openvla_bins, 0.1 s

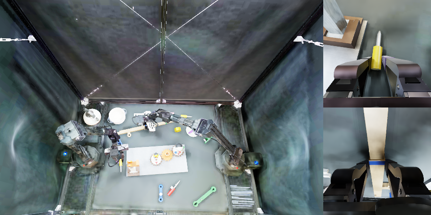R -125 141 1313, -51 48 71, 22 87 -43, 24. L -273 355 1204, 15 94 31, -97 20 -11, 17. Camera 1256, 2 -45 -90

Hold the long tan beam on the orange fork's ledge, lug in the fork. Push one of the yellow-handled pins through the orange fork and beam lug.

128 124 122 128 128 128 1 124 125 125 129 128 129 0
